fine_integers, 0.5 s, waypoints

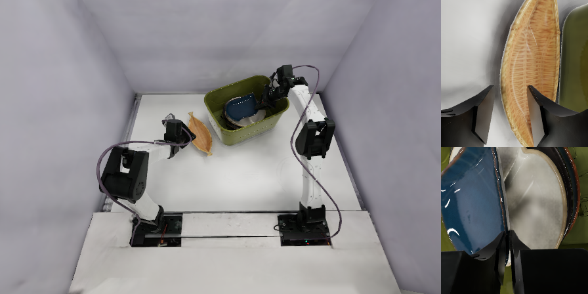R 536 -150 132, 38 51 -77, -7 -82 -57, 5. L 408 193 50, 75 -13 -65, 34 -77 54, 41. Camera -107 43 854, 49 0 -87, -1 -100 0
53582,-14991,13184,-25001,2448,-4719,543,40767,19268,4960,24228,7924,10367,4122

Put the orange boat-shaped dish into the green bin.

54136,-15825,12891,-25154,2391,-5203,0,41432,18690,3322,24248,8020,10504,2919
